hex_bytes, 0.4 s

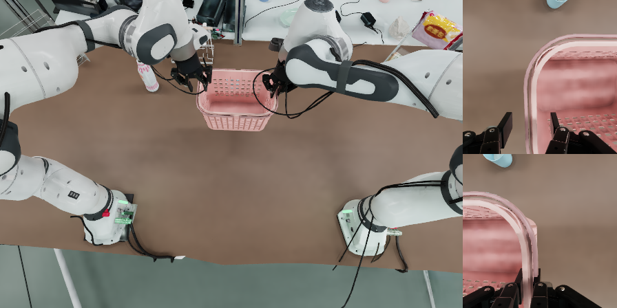R 160 741 550, -13 99 1, 99 13 -3, 15. L -117 717 560, 14 99 0, 99 -14 -4, 50. Camera 1063, 0 92 39, 100 0 0

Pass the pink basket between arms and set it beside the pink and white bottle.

800800800800800800FFF7FE80D8B28008008006E0
